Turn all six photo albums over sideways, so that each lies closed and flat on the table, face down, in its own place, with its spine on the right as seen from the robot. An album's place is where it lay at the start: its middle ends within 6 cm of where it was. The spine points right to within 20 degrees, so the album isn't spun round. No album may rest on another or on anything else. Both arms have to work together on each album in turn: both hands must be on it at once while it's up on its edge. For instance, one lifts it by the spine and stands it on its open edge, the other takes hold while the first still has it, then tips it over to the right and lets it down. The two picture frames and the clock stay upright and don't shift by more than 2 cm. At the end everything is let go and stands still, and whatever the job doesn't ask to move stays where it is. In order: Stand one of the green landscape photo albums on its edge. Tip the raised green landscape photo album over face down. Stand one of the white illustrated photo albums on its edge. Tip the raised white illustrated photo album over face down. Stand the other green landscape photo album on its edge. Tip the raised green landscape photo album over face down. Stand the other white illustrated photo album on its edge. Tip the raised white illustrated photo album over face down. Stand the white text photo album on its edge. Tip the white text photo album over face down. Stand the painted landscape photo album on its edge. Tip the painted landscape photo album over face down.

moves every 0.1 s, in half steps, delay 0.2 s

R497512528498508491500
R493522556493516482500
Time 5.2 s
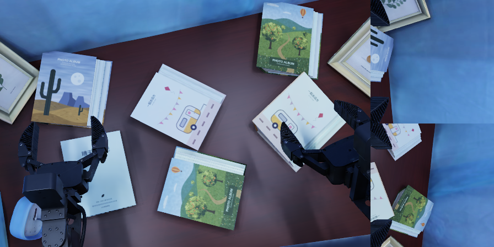C580 R561690287467557575592502539106e612621168 L444691285488528595599502512105e468638148

R480508557496514489500e494566562 Le458494496
R480506561498512489490e496566573 Le444492495
R485520564495514483490 L506502499
R482512560496512487491 L506502501
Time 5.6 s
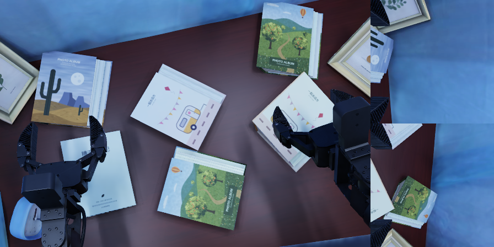C580 R561694295481564575595494530105e609630175 L444691285487528595599502513105e465638148

R480512559496512487486e464558578 Le469496500
R487520567495516483490e457558591 Le463494501
R480512559496512487493 L504498501
R480512559496514487488 L504500501
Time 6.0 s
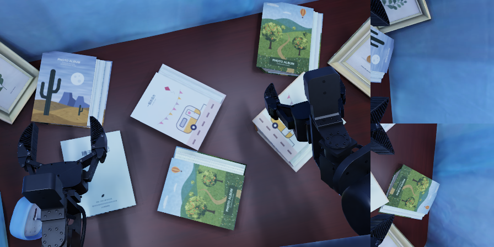C580 R560700308500569573596481518089e600643192 L444691285487528595599502513105e459637147

R485522564495516483490e442536588
R483516556496512487492e461524582 Le479496502
R486514558494512487487 Le477496502
R489512536496508491490e471510553 Le489498502
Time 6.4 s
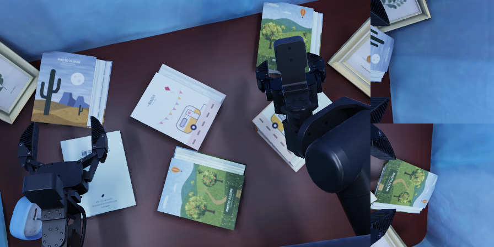C580 R558703319515570570595471509077e590650207 L444691285487528595599502513105e456636147

R485512546498510491493
R496516542496512487500
R489506526497506495494e487502544 Le500500500
R494500509500500500494e519500526 Le500500500
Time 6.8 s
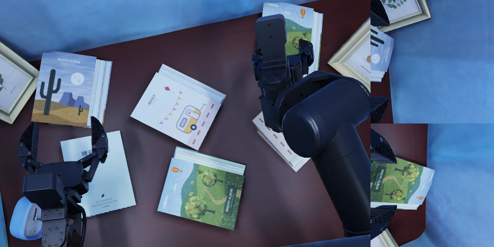C580 R556707328526571565593463502068e584652219 L444691285488528595599502512105e454636148

R502510531498508489495
R497510528498508491500e481498545 Le500500500
R485508536497508493500e476494558
R501508525498506491500e491494543 Le500500500
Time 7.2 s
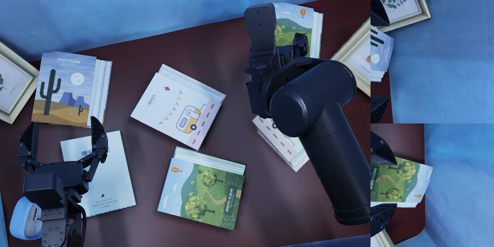C580 R554708331531571563592461499062e580652227 L444691285488528595599502512105e454636148

R490508531498506491500
R494506521497504493500
R491506525497504495500
R495508527497506493500e492488549
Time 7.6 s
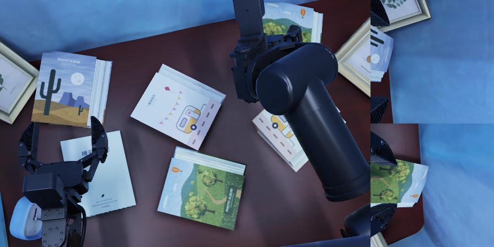C580 R555710337538570560589455496062e577651236 L444691285488528595599502512105e454636148

R497508528498508491500e497484555
R501504527500506492500
R498504520499504496500
R495504515499504496500
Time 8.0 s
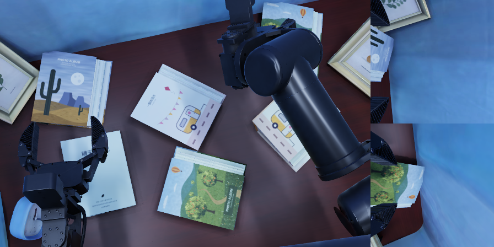C580 R554712341545569557586450492062e574649244 L444691285488528595599502512105e454636148

R495504515e499486535
R495504515499504496500e505486538
R504500519500502492500
R500500512 Le490498500
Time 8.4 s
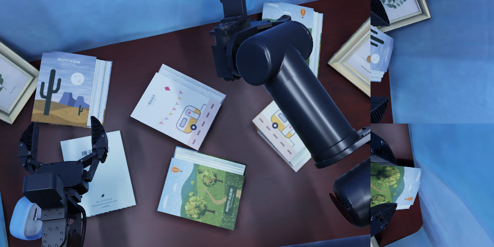C580 R553713344548569554585448490062e572647249 L444691285488528595599502512105e454636148

Le490498500
hold
hold
hold
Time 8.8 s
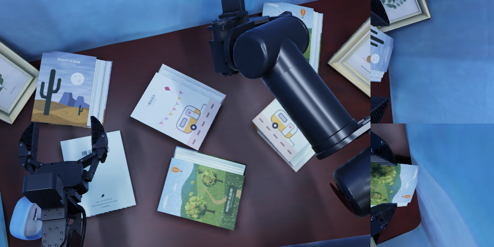C580 R554713345550568554584447490062e572645252 L444691285488528595599502512105e453636148

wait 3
R495528505500502500500 L521500506498502500500
R492558511 L542502512498504498500
R493556505 L542500512
R515550505 L546502513498504498500
R531554508e511486529 L558504516496504497500
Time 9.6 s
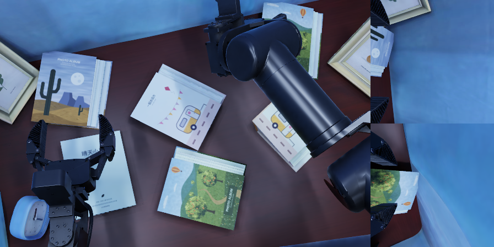C580 R552722347550568554584447490062e570643255 L450691287490528595599501510105e454637149

R536548505e515486529 L566502519497506495496
R537532509 L566502519497506495500
R511514504500502498460 L563500521496506497493
R498502498500502500460 L567500521499506496494e498514522
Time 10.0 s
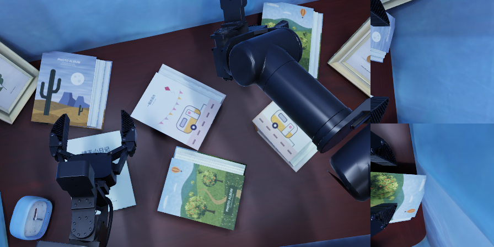C580 R557731348549568554584447490062e570642258 L462693290494532595600499507103e457639151

R492498498500500500460 L565500521499504496492e495514524
R493504496497500504463 L567504520496506497495
R499476494499500514464e558510495 L564504517496506497493
R505448493502500523464e600518481 L558502516499506496495
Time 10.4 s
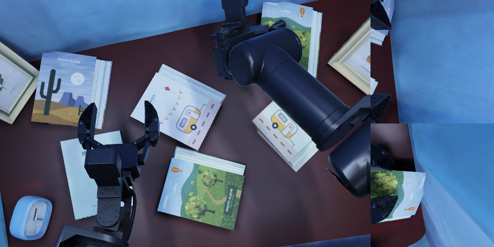C580 R558730348551567554583446489037e572642258 L475694294498534594600497504095e458642155

R511450498503496517490 L540502512e494510519
R521452496502498519469 L540502512496504497495e491510523
R530442494504500523470 L548502514496506499500
R535450497505502517471 L542500512
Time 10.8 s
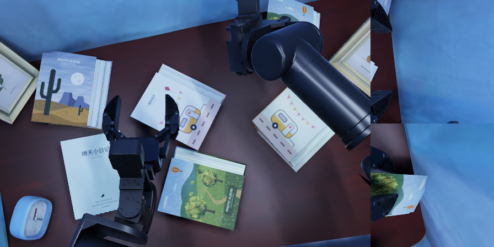C580 R558721347540574554591459489030e586643255 L484694296501535594600495501090e460644159

R535452497504502519473 L544502513498504498495
R538444495503500525474 L552506514496504497500e500512529
R536456501505502517475 L540500512e491510527
R514452501504502519476 L544500513498504498495
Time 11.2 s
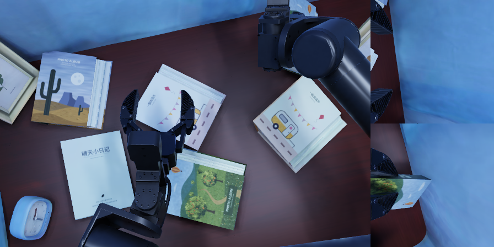C580 R564711346527579556596475488025e598644250 L494695299504537593600493499085e461646163

R489444496504500529476 L554506515496506497500
R476444506508500534476 L566504519497506495493
R460462506506502534490 L566502519499506496495e506514540
R443478501504502533490e486514477 L566502519498506498493e502512543
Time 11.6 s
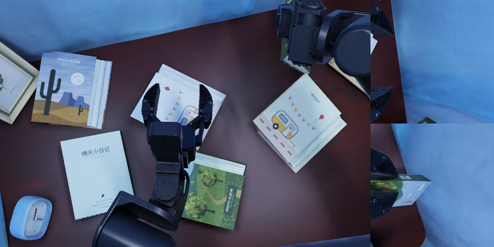C580 R562701346512580558599495488025e605643246 L504695302508538592599491495080e462649169

R432480503506500534490 L564502519498506498495
R457488500504500521490 L540500512
R463492501504502521490 L541504510496504497500e500506531
R447490502504502531490 L552506514496506499500e500508543
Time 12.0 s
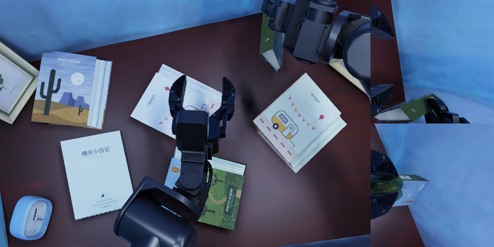C580 R551697346495580560598515488025e604645242 L515696305512539591599489492073e465651176

R462494498502500521490 L540500512
R482506500503500517490 L535500511498504498500
R483510503504502521490 L538504512
R488518498502502521490 L543500511498504498500e500504539
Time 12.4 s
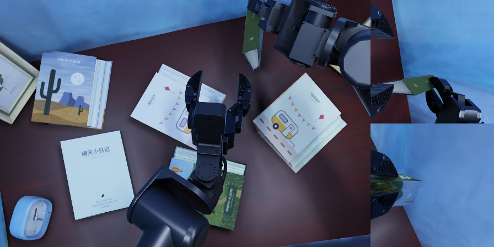C580 R542697347481576563594532489024e603646239 L523697307514541590599488490073e465652182

R495512497500500512490 L524502505e481502533
R508508500500502508490 L517498507
R508504502502502511490 L521500506
R513508498500502510490 L523500507498502498500
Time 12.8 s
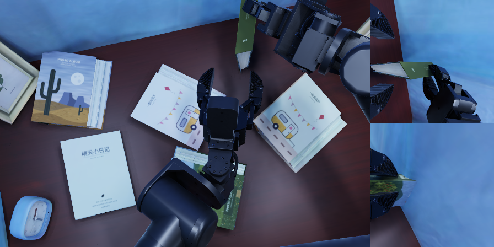C580 R540699347474573563590542489024e603647236 L528697309516542590598487489073e466653186

R513508498500500508490 L517500505e488500528
R514506501502500509490 L515500505e482500531
R512506500500502508490 L517498507
R512506500501502506490 L517498505500502500500
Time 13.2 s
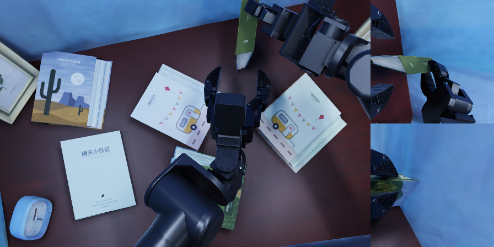C580 R541701346468570564586549489024e605647234 L532698310517542589598485488073e466653190

R510502502501500506490 L514498503
R510502500 L508500502e489500514
R508498502 Le487500514
hold
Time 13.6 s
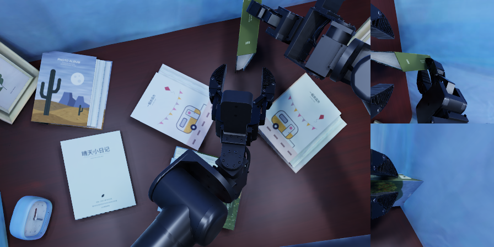C580 R543702346466569564585552489024e606647233 L535698310517543589598485488073e466653193

hold
R502496500
R502496500
hold
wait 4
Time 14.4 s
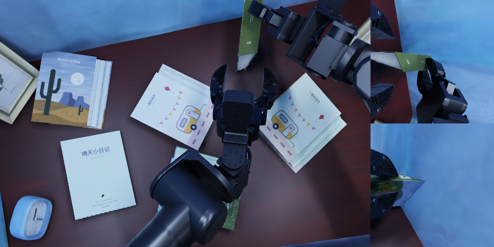C580 R543702346466569564584552489024e606647233 L535697311518542589598485488073e465653195

hold
R500504502 L505512525
R500506502 L510526553
R500506500 L506516544
L505518546e506494552
L511526555e513490566
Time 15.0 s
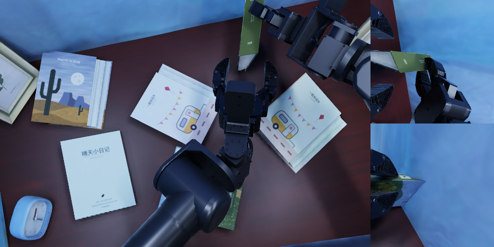C580 R543702346466569564584552489024e607647233 L536701317517542589598486487073e468652201

L508514544
L505504517500502500460
L504502501500502500460
L502498500500502500461
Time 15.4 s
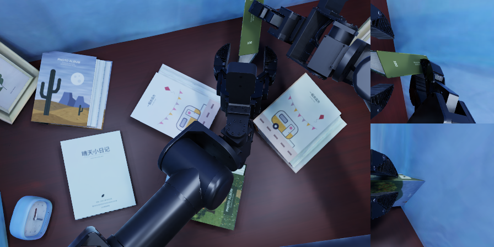C580 R543702346466569564584552489024e606647233 L537704324518542589598485488065e470651208

L502500500500500500479
L500500500500500500486
L500500500500500500487
L500500500500500500487
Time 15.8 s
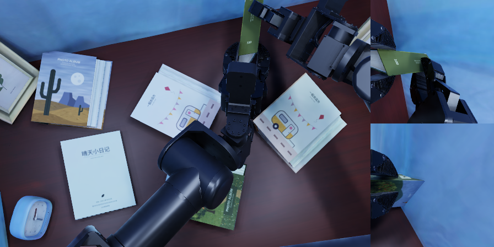C580 R543702346466569564584552489024e606647233 L538704325518542589598485487039e470651208

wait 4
R500500500500500500540
R500500500500500500540
R500500500500500500540
R500500500500500500532 L502500498500500500491
R500500500500500500519 L502500498500500500492
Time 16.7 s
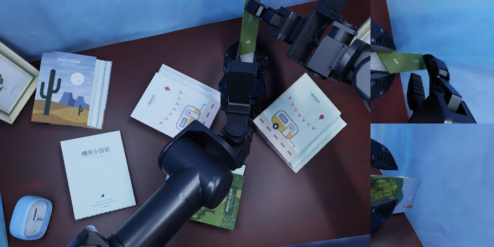C580 R543702346466569564584552489060e606647233 L537704325518542589598486487034e470651209

R500500500500500500510 L502500498500500500492
hold
hold
hold
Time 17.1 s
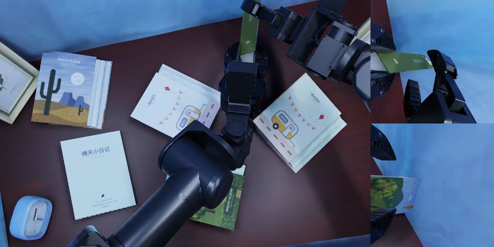C580 R543702346466569564584552489078e606647233 L537704325518542589598486487034e470651209

hold
R487518504495498497500
R475536505489494496500
R472544507487492495511 Le485496515
R482548509487494493511 Le482496521
R491528506493496496460
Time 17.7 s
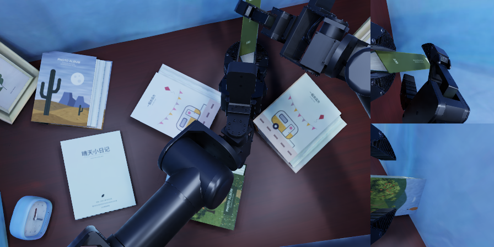C580 R539709347465574558586549489080e604647237 L538704324517542589598485488034e470651209

R495508503498498500460 L497500504
R500500502500500500460 L497500504
R494496501500500502477 L504500499
R492496500500500502485 L509500496
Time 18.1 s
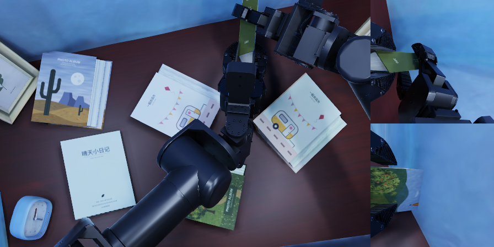C580 R539713347467576555588547488060e601646241 L536704325516542589598486488034e468651211

R492496500500500502485 L509500496
R492496500500500502485 L509500496
R492496500 L509500496
R492496500 L509500496
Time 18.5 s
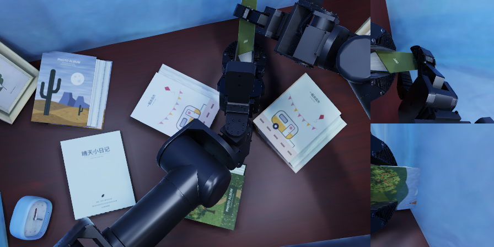C580 R539713347467577555588546488056e601646241 L536704325516542589598486489034e468651211

R492496500 L509500496498504498539
R492496500 L509500496498504498539
R492498498 L505500497500502500531
R496502497500500502489 L498502502500500500512
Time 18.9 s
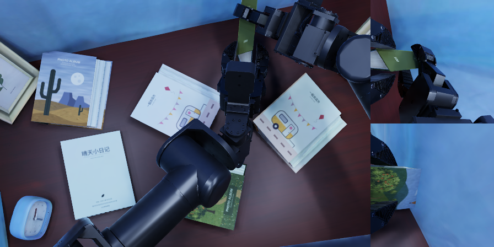C580 R539712348467576555588547488052e601646242 L538704325519542589598485487060e468651211

R497502495500500502490
R499504496500500502490 L496500501
R499504496500500500490
R499506494 L496500501
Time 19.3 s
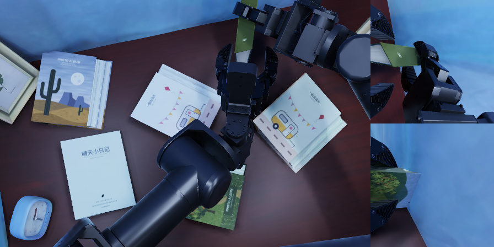C580 R538711348466576556587548488050e601646242 L538704324519542589598485486071e467651211

R501506494 L491488476
R501506494 L484476448
R531506490499498504490 L487472434
R560508485499498506490 L489470435
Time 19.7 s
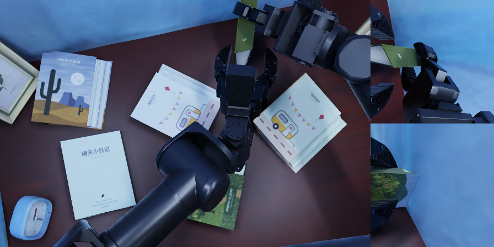C580 R538711348466575556587548488049e602646241 L536701320518542589598485487071e465651208

R557510489498502502476 L493482462
R550506494500494502474 L504500480496508497500
R549496498501484506480 L509508487493514496500e469492514
R559508512501478504481 L508510489491516496500e466490520
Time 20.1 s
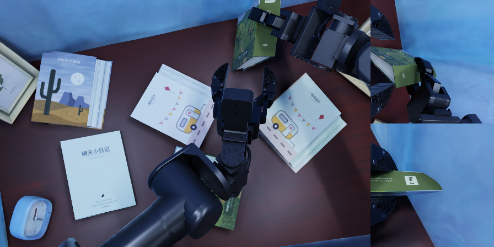C580 R545713345460574554585552492036e608644240 L536698310521543588597483485071e458651202

R540516516501472506482 L509504494493518495500
R522512514502484502514 L510506492491516494500
R518506512500498498515 L507510493491516496500
R515512507500500500528 L509506496491516494500
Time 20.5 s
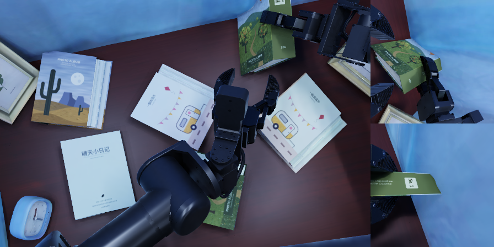C580 R553715347449572547583555504035e615639245 L539701307534548581594477474071e452650204

R525520509500500500520 L507508497491516494500
R531528508500500498527 L507508495493516495495
R527530509500500498519 L507510495493516496495
R520534510500502498527 L507512495491516496495
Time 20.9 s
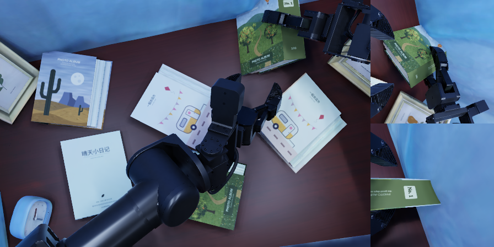C580 R556719347449572547583556505066e614639247 L543703304546551572589470464070e449649207

R516536511502502498520 L507510497491516494500
R517540507500500500514 L505512497491516496500
R524544505500500500506 L505514497491516496500
R533526507500502498500 L507510497491516494500
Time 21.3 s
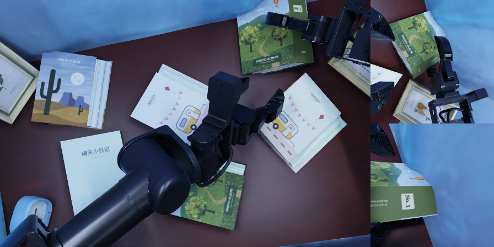C580 R560727349449572547583556505093e613638249 L546706302557554561582464456066e447647210

R538510503499502496500 L505512497491516496500
R542500506502500490500 L505512497491516496494
R546502507503500486500 L509512498491516494494
R528506503502500478500 L509512494491516494495
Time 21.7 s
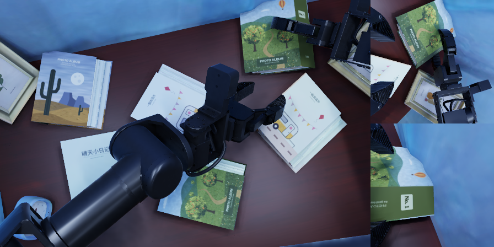C580 R565731349451573547584554504095e612638251 L548708300566556551575457450065e446646214

R516510503502500472500 L509512494491516496500
R502508500503498474500 L509512494491516496500
R502510498501498474500 L509510496491516494500
R502510498502500472500 L507512493491516494500
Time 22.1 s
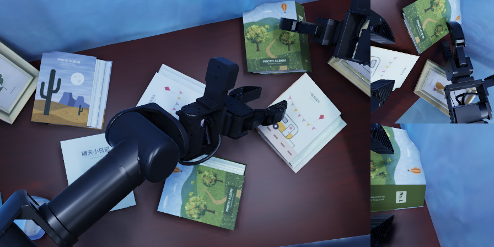C580 R571733350465580548593537505095e613638251 L552710297575555537565449444060e447644220

R502510502503500472500 L507512495493516496500
R499476504503498486500 L504506501496510499500
R502450502 L497502505
R513452505 L495500503
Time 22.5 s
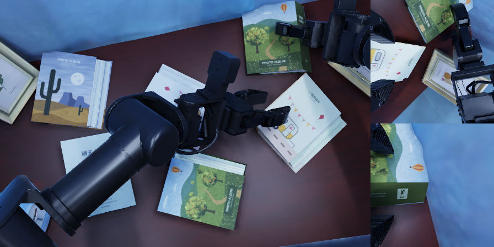C580 R570734349479585548598521506095e612639250 L554712295580554525557444440060e449643224

R511460504 L495500503
R506466499e506500491 L495500503
R507468504e504502493 L495500503
R505474503 L495500503
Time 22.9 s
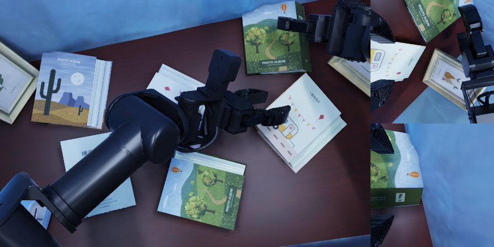C580 R572725349479585549598521506095e615638249 L554712295580554525557444440060e449642225

R504478501 L495500503
R506482501
R507484504 Le494494509
R506484501 Le494492509
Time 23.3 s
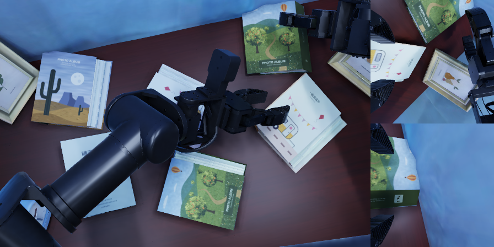C580 R571720350479585549598521506095e615638248 L554712295580554525557444440060e449642225

R506482501
R508486502
R507494504
R508498502
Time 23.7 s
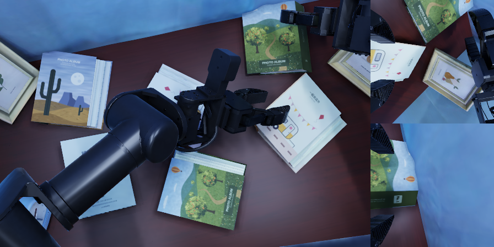C580 R571718350479585549598521506095e616637248 L554712295580554525557444440060e448641226

R508498502
R508498502
R508498502
R506498501
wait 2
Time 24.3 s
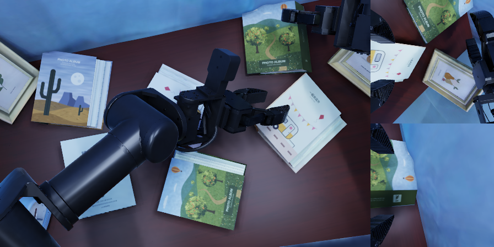C580 R572717350479585549598521506095e617637248 L554712295580554525557444440060e448641226

hold
R500494488 L502530502
R499486475498502502500 L502560502500504500500
R499486475 L503558496
R500484471497506504500 L515554487
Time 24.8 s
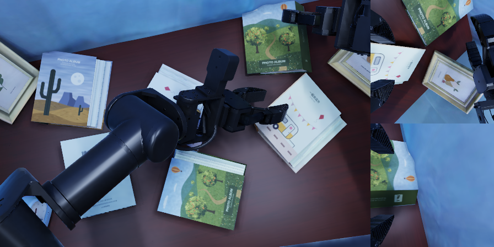C580 R572716347479585548598521505095e617637246 L554718296581554525556444439060e451642227

R498480461496512509500 L531554480
R499480453496514511500 L534552472
R500480451494512511500 L525540478
R500480451494512511500 L508520491498502500460
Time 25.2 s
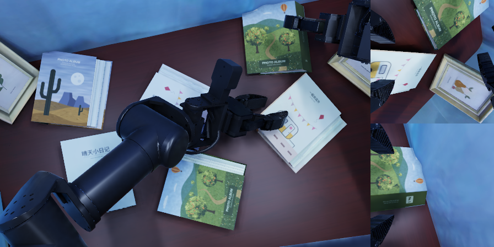C580 R571712340478585548596526498095e620638239 L558728294580554524556444439060e458643227

R501482453496514511500 L497506495498502500460
R500484451494514511500 L494500499500500500460
R500484451494512511500 L494504501500500502463
R498486459496512509500 L499476496507500507464
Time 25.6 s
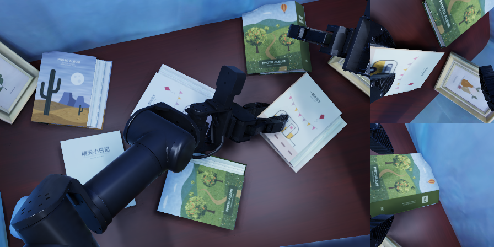C580 R571708330476586546593533487095e621640229 L559730293581554523555443439037e461644227

R498490461496512507500 L504446491515500515464
R496492467496508507500 L509438487516500513490
R496490467496508507500 L521436478514502511466
R497490465495510507500 L527436469516502511469
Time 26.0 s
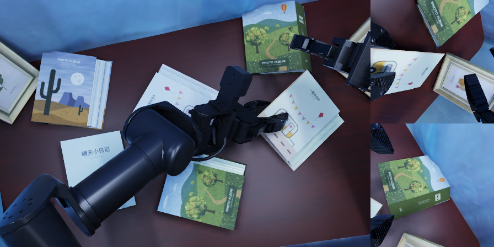C580 R571705322474585545590539480095e621640220 L559722292576559529560454435032e455644225

R494492466496508507500 L529438469515502509470
R493492464496510509500 L515440474518498514472
R488490457494514511500 L500436482524494521473
R483490452494514511500 L481442492526492523474
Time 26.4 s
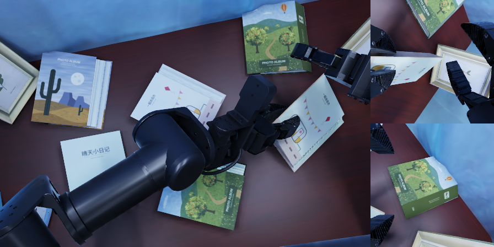C580 R570703315472585544586543473095e620640213 L561712288568563537566469432027e450644223

R481490451494512511500 L467454504526490523475
R479494453494514511500 L452466515526488523490
R478494459494514511500 L456472516522490521490
R483498470496508507500 L474482507514494513490
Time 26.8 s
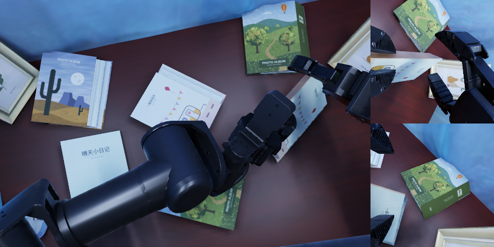C580 R566701306470585543580548463095e617641203 L553703289551566555575496434026e447643221

R484498476497506505500 L482488507513494515490
R482498476496508507500 L480490508515494517490
R478498475496508507500e501490476 L487490506513494515490
R485500483497506505500e513488488 L495492503509498508490
